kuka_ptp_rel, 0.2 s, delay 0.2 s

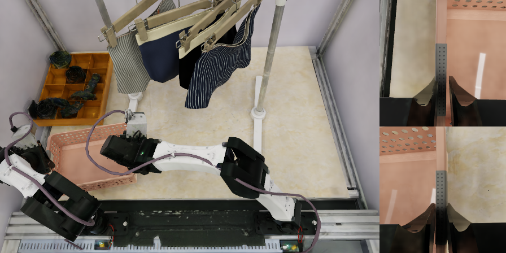R joints 75 125 104 -32 39 57, 227 193 113, 72 28 -64, 16 -96 -24, 13. L joints 59 66 46 -47 31 40, 177 469 109, 60 2 -80, 19 -97 11, 12. Camera -159 -28 955, 48 3 -87, 0 -100 -4

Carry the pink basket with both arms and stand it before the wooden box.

R: PTP_REL {A1 0.10, A2 0.60, A3 -0.80, A4 1.39, A5 -0.09, A6 0.05}
R: GRIP(0.0)
L: PTP_REL {A1 0.51, A2 1.54, A3 -1.00, A4 1.67, A5 0.36, A6 0.46}
L: GRIP(0.0)
